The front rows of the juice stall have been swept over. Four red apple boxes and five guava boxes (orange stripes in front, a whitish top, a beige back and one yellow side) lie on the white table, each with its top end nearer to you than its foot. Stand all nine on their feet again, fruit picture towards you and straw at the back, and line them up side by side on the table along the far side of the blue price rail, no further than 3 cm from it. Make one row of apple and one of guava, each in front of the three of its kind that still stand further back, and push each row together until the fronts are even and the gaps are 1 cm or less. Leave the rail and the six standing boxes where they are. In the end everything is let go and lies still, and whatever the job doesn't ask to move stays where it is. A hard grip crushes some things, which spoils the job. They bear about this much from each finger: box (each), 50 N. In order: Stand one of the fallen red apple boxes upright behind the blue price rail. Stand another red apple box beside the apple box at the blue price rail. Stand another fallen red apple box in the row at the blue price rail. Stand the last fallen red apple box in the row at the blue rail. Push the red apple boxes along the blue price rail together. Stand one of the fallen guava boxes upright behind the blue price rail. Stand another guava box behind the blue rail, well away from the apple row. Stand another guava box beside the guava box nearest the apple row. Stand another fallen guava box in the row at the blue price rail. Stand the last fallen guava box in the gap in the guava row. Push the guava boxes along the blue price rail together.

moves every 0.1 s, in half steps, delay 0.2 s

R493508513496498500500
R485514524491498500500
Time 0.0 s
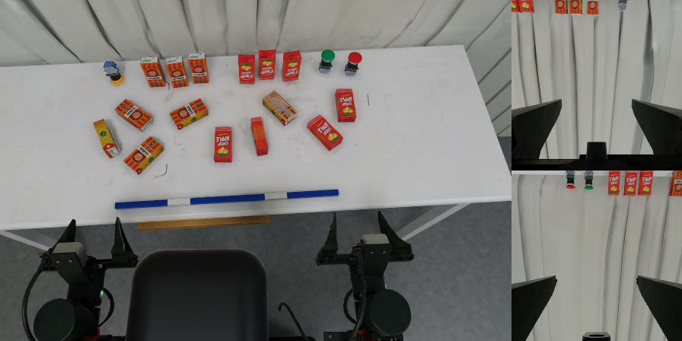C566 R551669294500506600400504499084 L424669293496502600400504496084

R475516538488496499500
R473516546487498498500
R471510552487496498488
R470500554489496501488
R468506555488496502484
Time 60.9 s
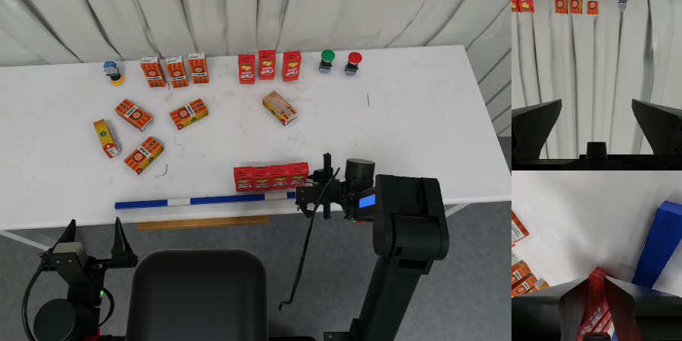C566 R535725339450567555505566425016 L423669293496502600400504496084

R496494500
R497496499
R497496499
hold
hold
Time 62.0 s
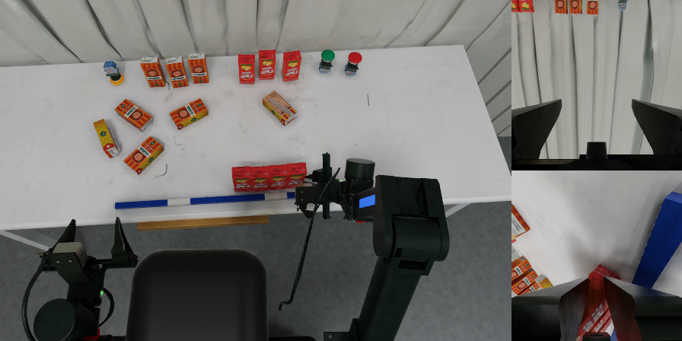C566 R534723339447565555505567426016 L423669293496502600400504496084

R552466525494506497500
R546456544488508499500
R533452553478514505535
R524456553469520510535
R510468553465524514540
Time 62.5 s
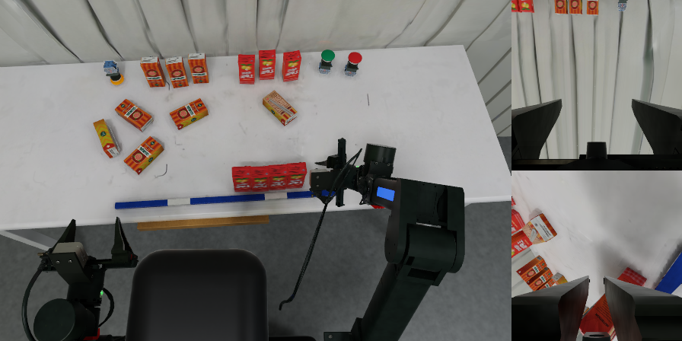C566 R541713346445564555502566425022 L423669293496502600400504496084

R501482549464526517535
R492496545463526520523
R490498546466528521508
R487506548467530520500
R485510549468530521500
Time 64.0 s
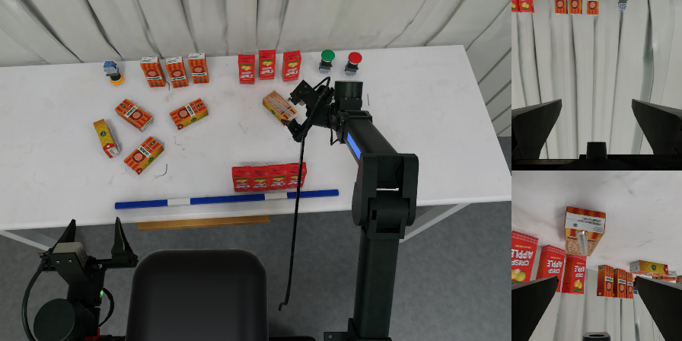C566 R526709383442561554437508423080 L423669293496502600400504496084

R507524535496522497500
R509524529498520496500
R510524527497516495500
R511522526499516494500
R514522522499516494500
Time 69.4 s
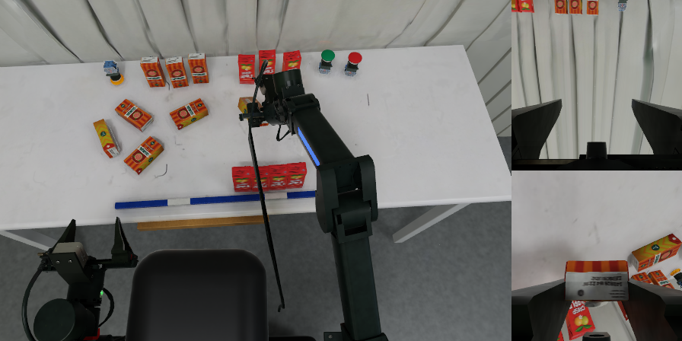C566 R502709375457581539410466472042 L423669293496502600400504496084

R459472470473520512490
R475480484461552525490
R491492491447582537490
R501498497439602544490
R501496502439606544490
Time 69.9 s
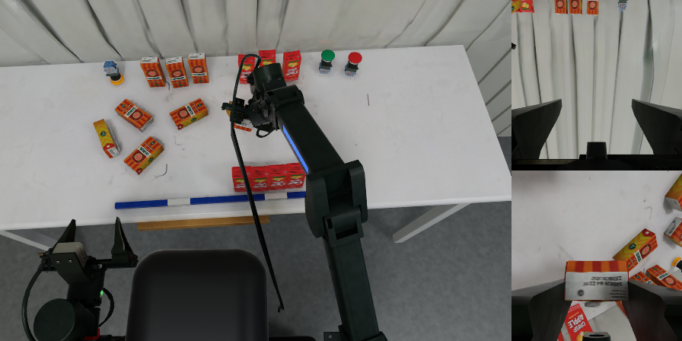C566 R493705368456585530413452507042 L423669293496502600400504496084

R484490491451576531490
R468484478463546520490
R452486465467526515490
R446490458465522514490
R450494457464522513490
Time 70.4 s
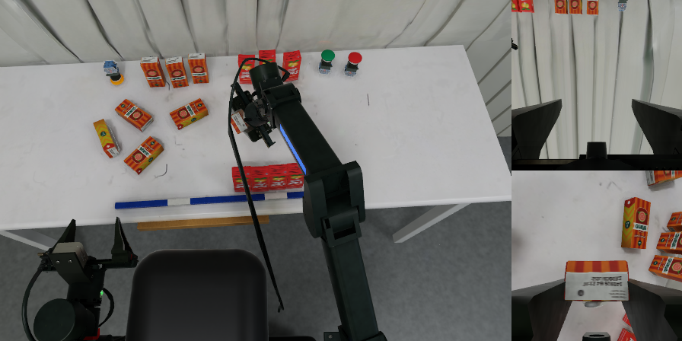C566 R489703365454585525448451570042 L423669293496502600400504496084

R452496457464524513490
R451500458464524513490
R450500457464524513490
R450504457464522513490
R451506458464522513490
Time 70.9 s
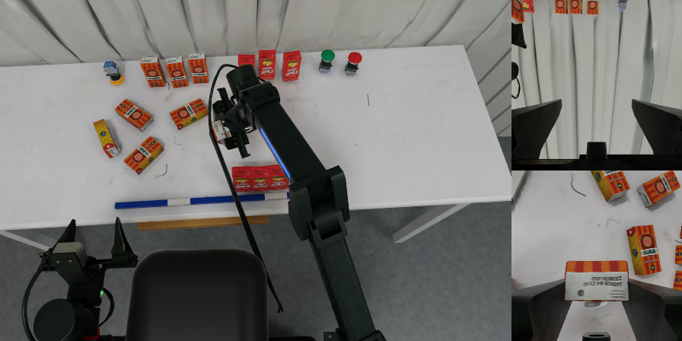C566 R476702355449585511466468589042 L423669293496502600400504496084

R452512460464524513490
R457514462465522512490
R471508475475516509490
R478512480479512507490
R483516484480512506490
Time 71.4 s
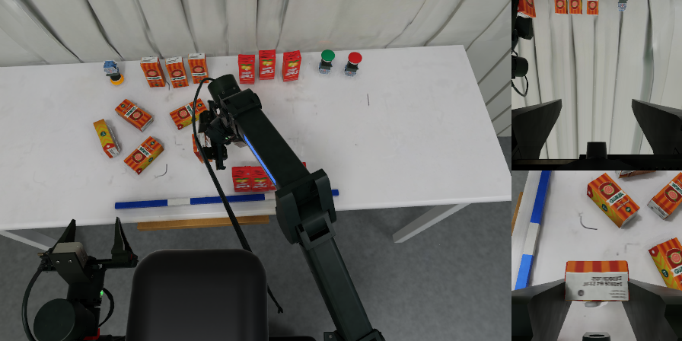C566 R464704347443582499484489598042 L423669293496502600400504496084

R480514484481510508490
R484506488488506507490
R493508490493502504490
R499512494
R500514496
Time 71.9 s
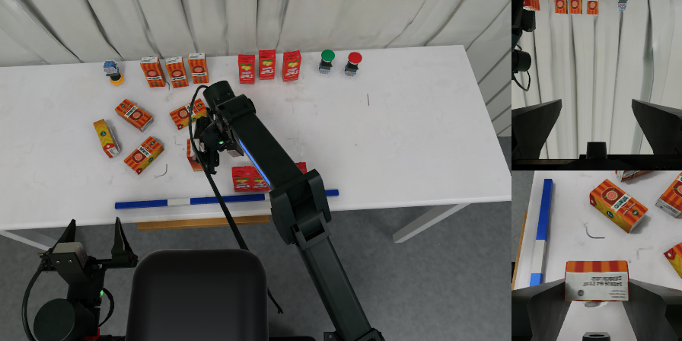C566 R461707345440580495491499600042 L423669293496502600400504496084

R498514496
R500516496
R500514496
R500508496
R500502496
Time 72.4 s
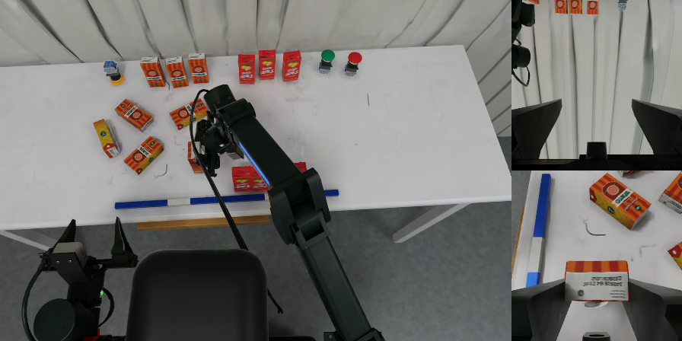C566 R461711345440579495491500600042 L423669293496502600400504496084

R500500496
R500500496
R500500496
R500500496
hold
hold
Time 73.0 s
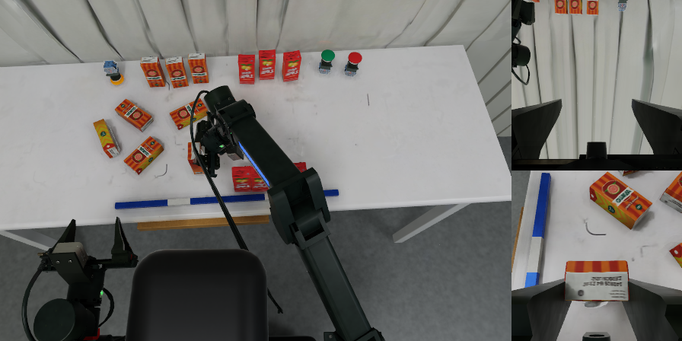C566 R460711345439579495491500600042 L423669293496502600400504496084

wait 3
R500504500
R500510500
R500510500
R498508501
R497502504501500502514
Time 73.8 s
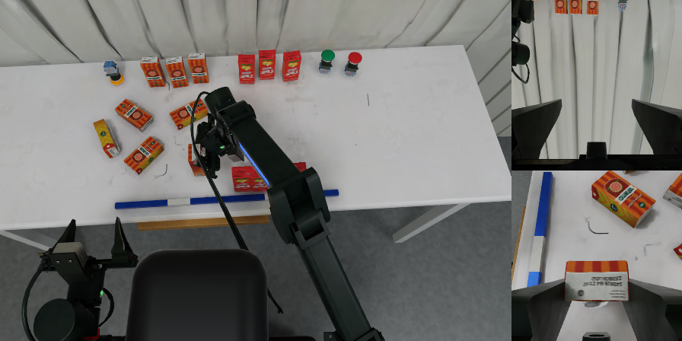C566 R461712344439579493491502600042 L423669293496502600400504496084

R497498504501500502512
R499498503503500501509
R502502504
R502500504
R502496504
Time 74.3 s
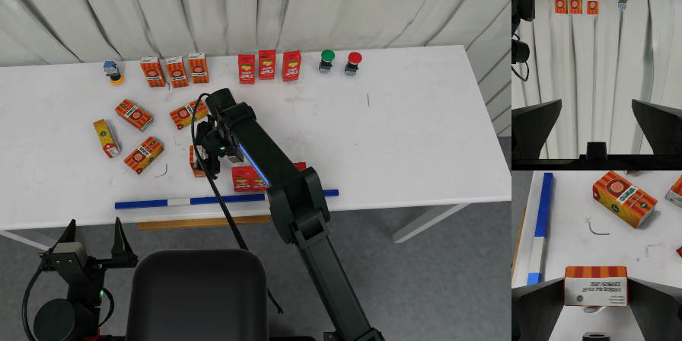C566 R460713344438578493491502600053 L423669293496502600400504496084

R502496504
R499496503
R503490501500500500516
R502480499499500498516
R506460499499500498509
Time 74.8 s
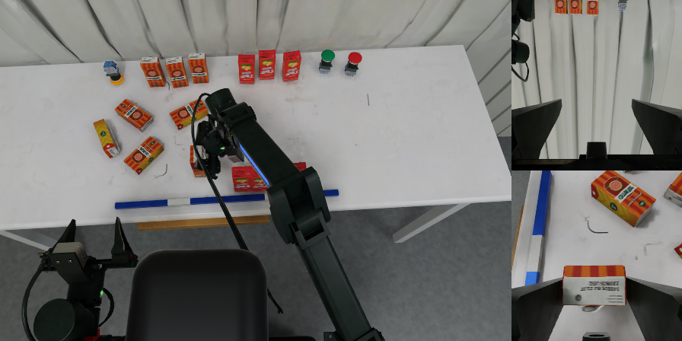C566 R461713344439579494491501600057 L423669293496502600400504496084

R510446497
R512436496
R512434498
R530442489507496492500
R546448476515490481500
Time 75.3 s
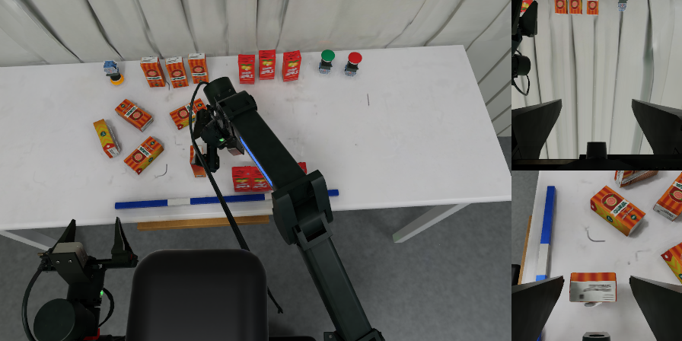C566 R461701345439579495492500600069 L423669293496502600400504496084

R538466482514492484500
R540470481519490481505
R551474473523486474505
R537476485519490481500
R535472486522488482506
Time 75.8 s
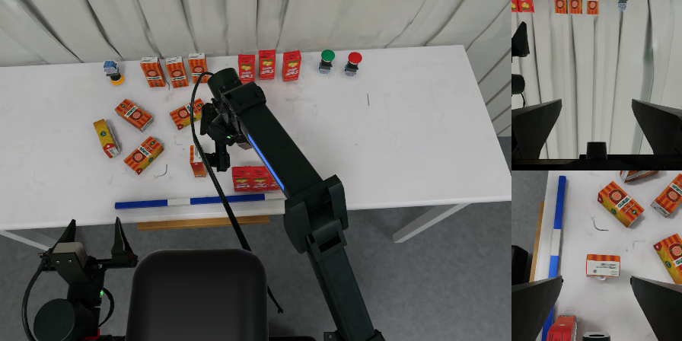C566 R470691340449586500486492599072 L423669293496502600400504496084

R546480476523486474506
R556472473530484471500 L508506511491500500500
R555468475532484471500 L515512524484500500500
R556474477531484470500 L520510537477498499500
R557478479531484470500 L522496545476496497500
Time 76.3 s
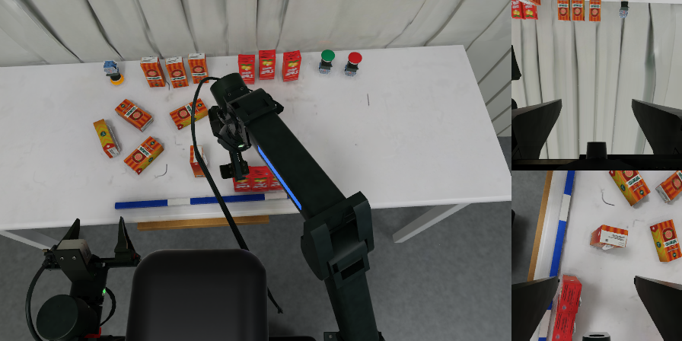C566 R481684334465593512474478594079 L425672295498509600400503497084

R557478479531484470500 L526496549471496497490
R557478479531484470500 L527502551471496497490
R555480480531482470500 L528506553469496496485
R557480479531482470500 L527512551464496496489
R557480479534482471500 L527514551464498496494
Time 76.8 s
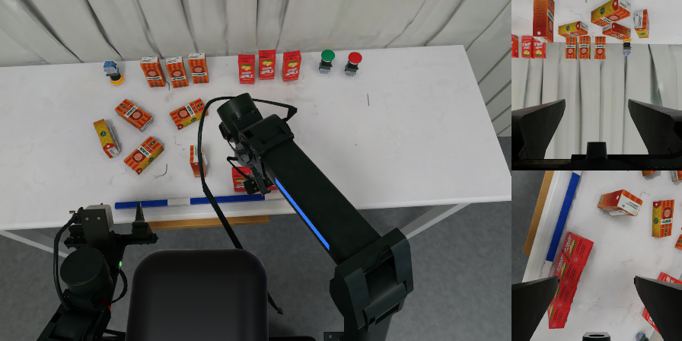C566 R494679327483594531456465583079 L432678305497537593400503496073

R555480480534484471500 L529518550462498497500
R555480480533484469500 L531520549461498498500
R556480482533484469500 L534520547461500498500
R558482481533484469500 L534522547460500497500
R556480482534482471500 L533522546460500497500
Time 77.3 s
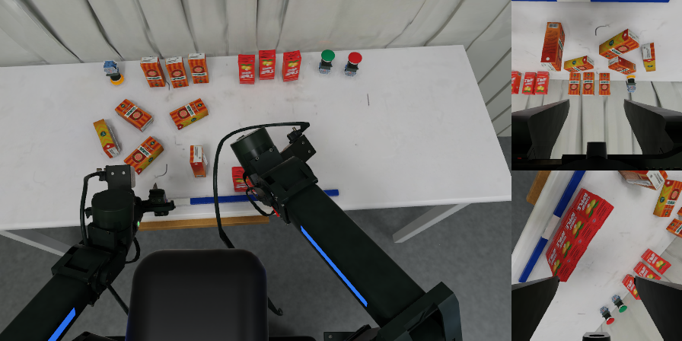C566 R508675320498586551438459567079 L439683317497565576400502494065

R555480480534482471500 L533522546460500497500
R555480480534484471500 L532524544458500497500
R555480480533484469500 L534526543458500497500
R555480480533484469500 L533526541456500498500
R557480479533482469500 L532528539457500500500
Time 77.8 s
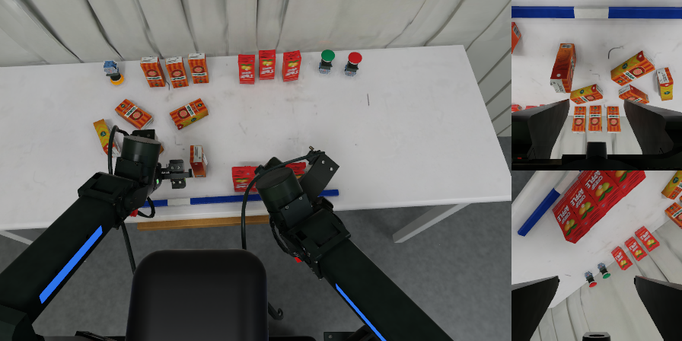C566 R522673313508571570421461548079 L446689329498586551400502494065

R557480479533484469500 L531528538459502499500
R556480477533484469500 L530530536459502499500
R556480477533482469500 L530530536459502499500
R556480477533482469500 L529532534461500498500
R550480475533480469500 L528532531462500500500
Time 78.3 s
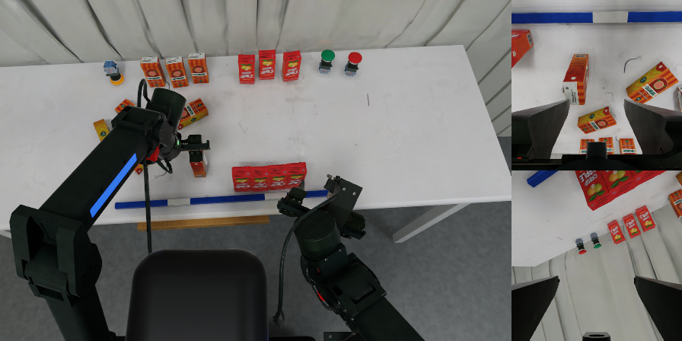C566 R536671306511550586408472528079 L454695341500598522400501495065

R546480476531480470500 L518524517470500500500
R540482477528482472500 L507518501480500501500
R526486484521484480500 L502508495487500500500
R518488486517486482500 L501504497494500501500
R516488487517486484500 L500506496
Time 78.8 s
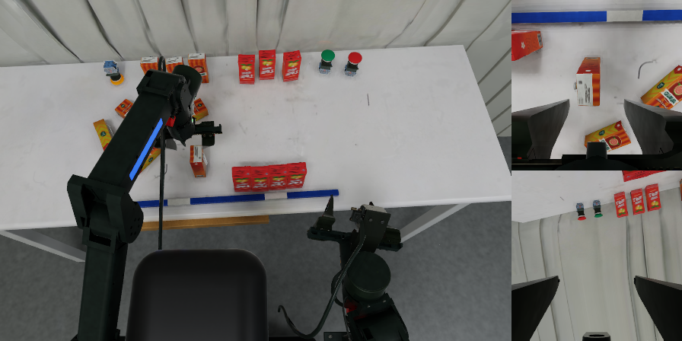C566 R550669300510527596402487514079 L459701348500600502400501495065

R514488488515488485500 L498506496
R509490491511488487500 L501506497
R507492492510490490500 L500504496
R505494493509492491500 L499504498
R500494496508494494500
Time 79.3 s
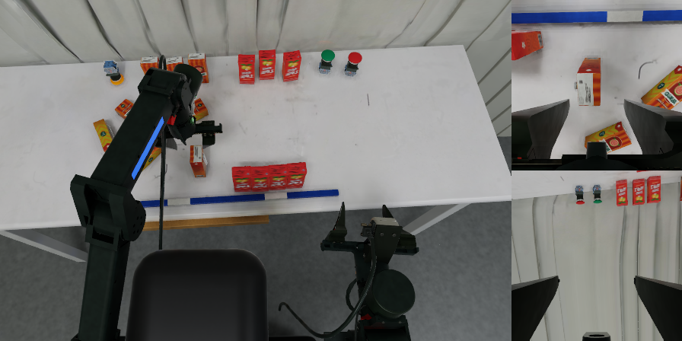C566 R555668298506517598400496507079 L459701348500600501400500495065

R500494496508494494500
R505492493510492493500
R505490493510492493500
R496490497506494494500
R493492499504496495500
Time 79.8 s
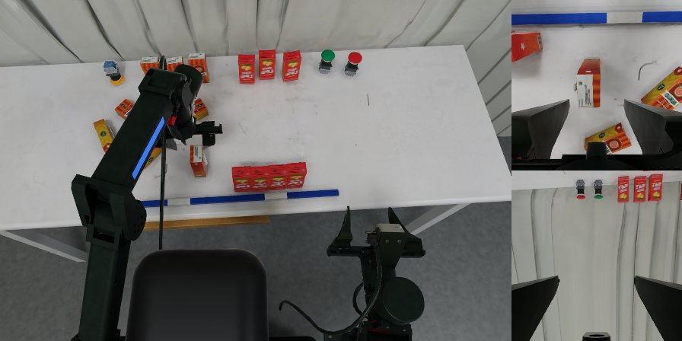C566 R558668296504513599400500504079 L459701348500600500400500495065

R496492500505498497500
R499492498
R498492501
R500494500
hold
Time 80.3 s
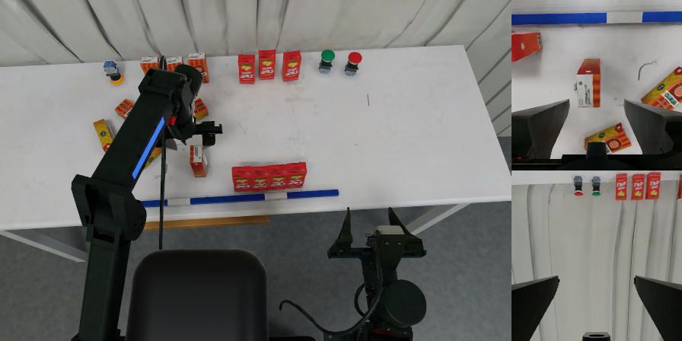C566 R557668296502511599400501502079 L459701348500600500400500495065

hold
hold
hold
L500512500
L500526500
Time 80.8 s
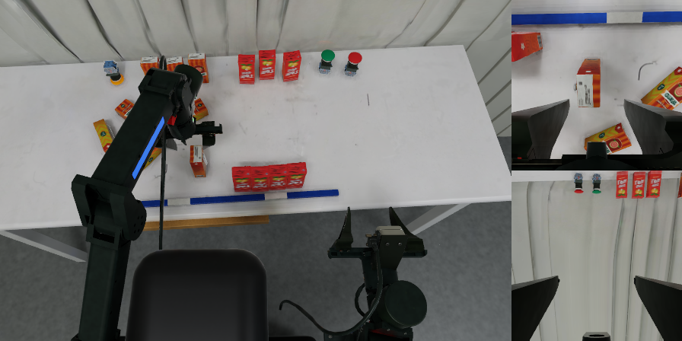C566 R557667296502510599400502502079 L459701348500600500400500495065

L500536500
L502532504
L502526504
L502522504
L500516504
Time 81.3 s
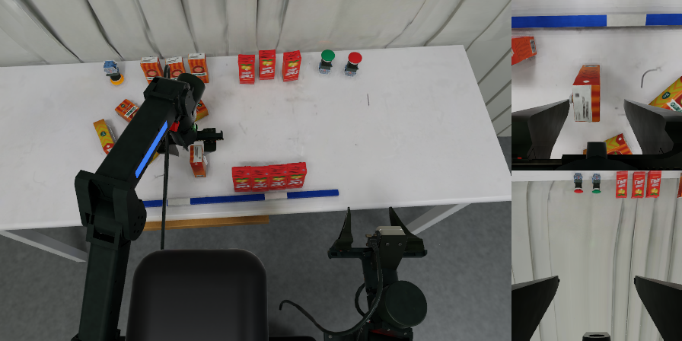C566 R557667296502510599400502502079 L459709347500600498400500495065

L500510504
L500506504
L501504502
L501502502500500500460
L500500500500500500460
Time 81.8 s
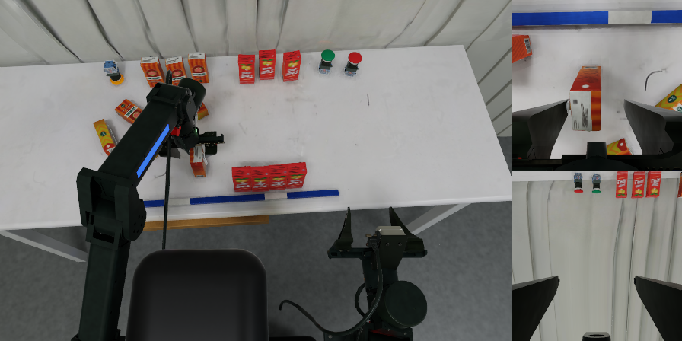C566 R557667296502510599400502502079 L459713348500600499400500495065

L500498500500500500462
L498500501500500500481
L497500499500500500484
L500500500500500500484
L500500500500500500484
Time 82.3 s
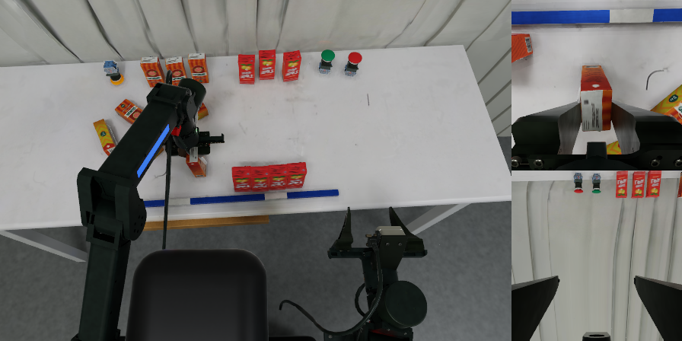C566 R557667296502510599400502502079 L460713348500600499400500495029

L499486498
L498474501
L502466492500484500490
L504468482502470499490
L507474471502460499490
L512478471504456498490
L515486474504458498490
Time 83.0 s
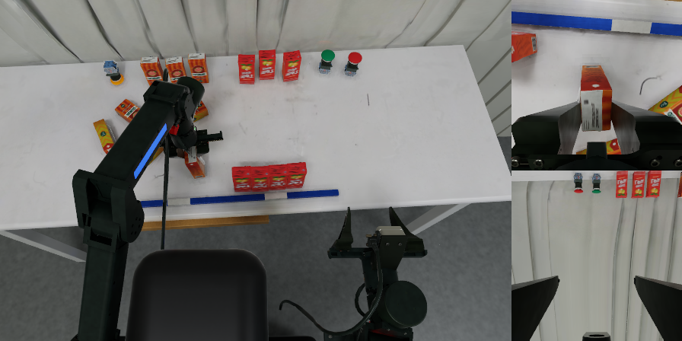C566 R557667296502510599400502502079 L459709345500600498401500483029

L514488475504460498490
L511490487504426498490
L506490499504394498490
L505492504502374499490
L501492502502370499490
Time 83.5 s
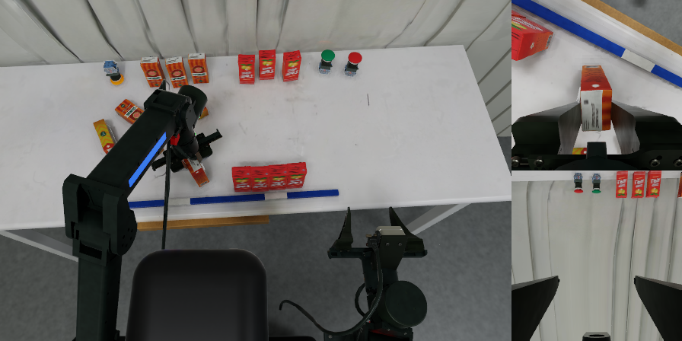C566 R557667296502510599400502502079 L461707339500600498418499443029

L504490491502400499490
L507490478502434499490
L510488472502452499490
L512490471502454499490
L509492484503470501490
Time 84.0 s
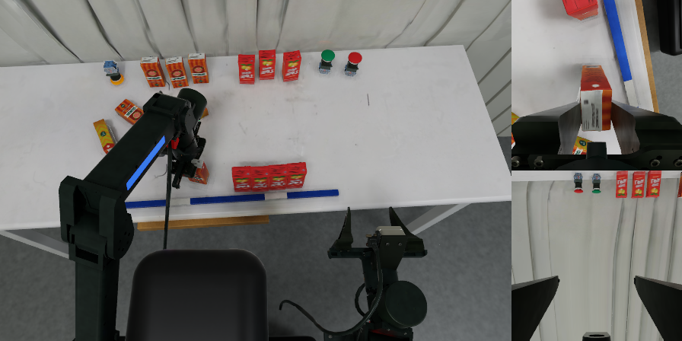C566 R557667296502510599400502502079 L461707336501600499480499402029

L506494490503474501490
L503498489503472501490
L502502490501480502490
L503506496503490501490
L500510500
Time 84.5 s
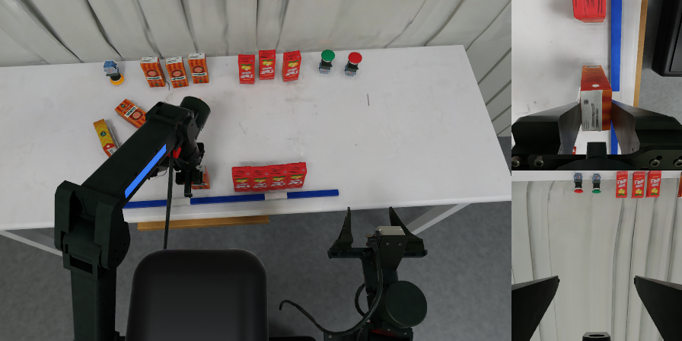C566 R557667296502510599400502502079 L463707332501600499504499400029

L500510500
L501508502
L500508500
L499506498
hold
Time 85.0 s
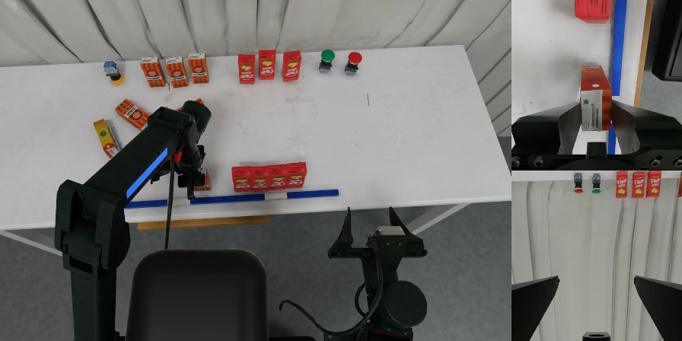C566 R557667296502510599400502502079 L463710332501600500507500400029

hold
hold
hold
hold
hold
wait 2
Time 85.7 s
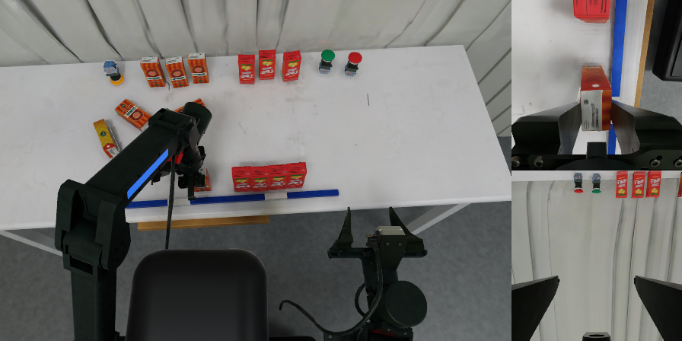C566 R557667296502510599400502502079 L463711332501600501507500400029

L501504497496502500490
L504508495491502500490
L505508497493502499490
L505504497
L504500500498500496514
L505500502498500496508
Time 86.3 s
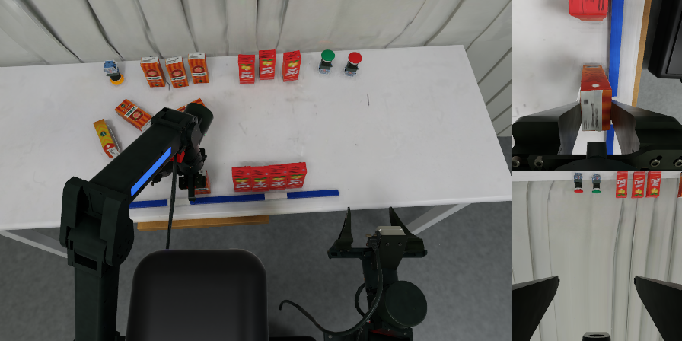C566 R557667296502510599400502502079 L463712331499600497507497400029

L505500502499500498505
hold
hold
hold
L502484499499500498515
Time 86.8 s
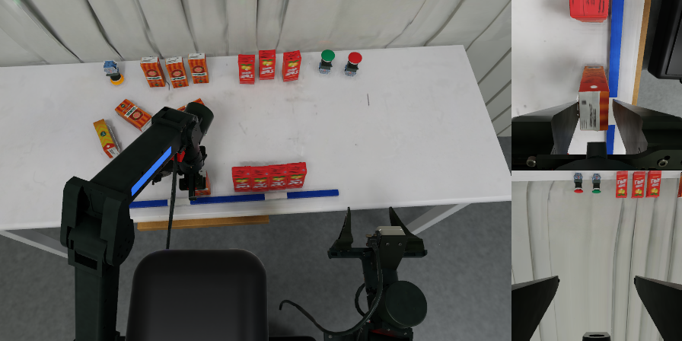C566 R557667296502510599400502502079 L463712331500600497507497400038

L502470499499500498515
L500440500500500500509
L500414500
L479428507503494496500
L458458511502488492500
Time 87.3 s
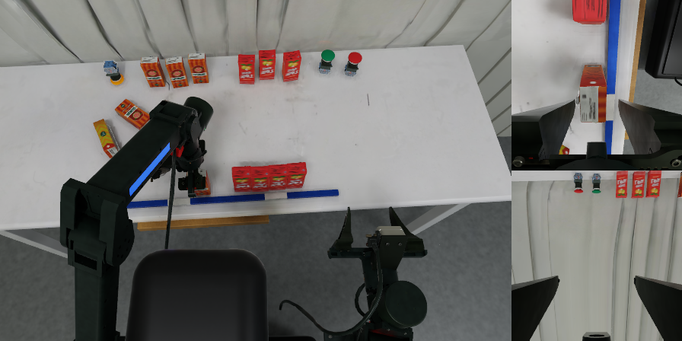C566 R557667296502510599400502502079 L464705331501600496507496400052

L444490518504478486500
L439504526509470484500
L443512528513466482518
L451514531515466481518
L451516531515466481522
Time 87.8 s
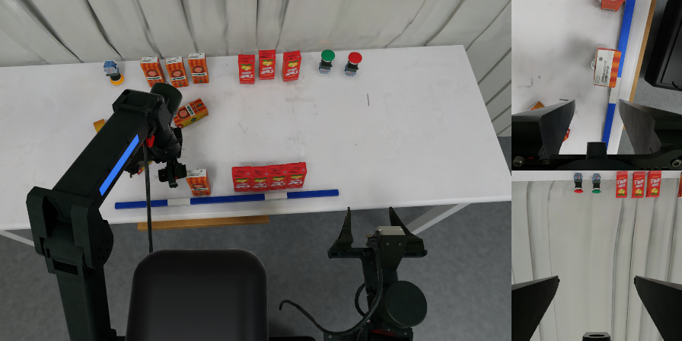C566 R557667296502510599400502502079 L453700335509600500522498402056

L449518532516464480514
L449520532516464478507
L450520533516462480500
L453522534516464480500
L453524534517464482500
